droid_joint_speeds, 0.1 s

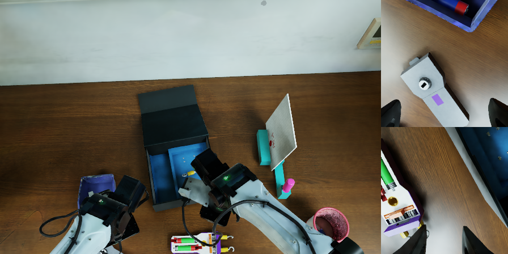R joints 34 96 69 -58 -4 -32, 257 -62 107, 3 12 -99, 92 -40 -2, 30. L joints -24 81 51 -63 -15 -51, 207 207 95, 4 26 -97, 44 -87 -21, 71. Camera 60 -7 941, 47 0 -88, -3 -100 -1

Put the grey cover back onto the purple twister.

[-0.63, 0.00, 0.34, -0.22, -0.06, 0.22, 0.71, -0.82, -0.38, -0.60, 0.05, -0.28, -1.97, 0.30]
